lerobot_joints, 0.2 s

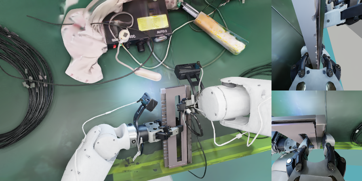R joints 52 -35 -83 -123 51 31 19, 288 -304 103, 8 7 -99, -10 -99 -8, 40. L joints 70 -103 -45 -51 27 -39 -37, 229 -272 73, -10 -99 -8, -43 -3 90, 17. Camera 289 -50 853, 12 -15 -98, -27 -96 11
{"right_j1.pos": 51.5, "right_j2.pos": -35.5, "right_j3.pos": -82.9, "right_j4.pos": -123.2, "right_j5.pos": 50.7, "right_j6.pos": 30.7, "right_j7.pos": 18.6, "right_grip.pos": 33, "left_j1.pos": 70.5, "left_j2.pos": -103.4, "left_j3.pos": -45.0, "left_j4.pos": -50.6, "left_j5.pos": 26.5, "left_j6.pos": -38.7, "left_j7.pos": -36.8, "left_grip.pos": 14}

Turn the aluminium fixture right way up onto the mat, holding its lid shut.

{"right_j1.pos": 51.7, "right_j2.pos": -35.4, "right_j3.pos": -83.1, "right_j4.pos": -123.2, "right_j5.pos": 50.6, "right_j6.pos": 30.4, "right_j7.pos": 18.7, "right_grip.pos": 0, "left_j1.pos": 70.5, "left_j2.pos": -103.4, "left_j3.pos": -45.0, "left_j4.pos": -50.6, "left_j5.pos": 26.5, "left_j6.pos": -38.7, "left_j7.pos": -36.8, "left_grip.pos": 0}
